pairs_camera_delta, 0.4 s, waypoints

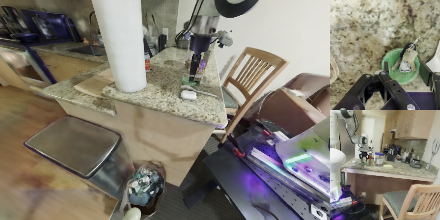R 131 -159 497, -3 72 69, -30 66 -69, 54. Camera 239, 6 -74 -67

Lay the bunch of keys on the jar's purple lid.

position x=+2 y=+6 z=+0 rotation rx=+0.8 ry=+1.2 rz=+1.0 grip=-1
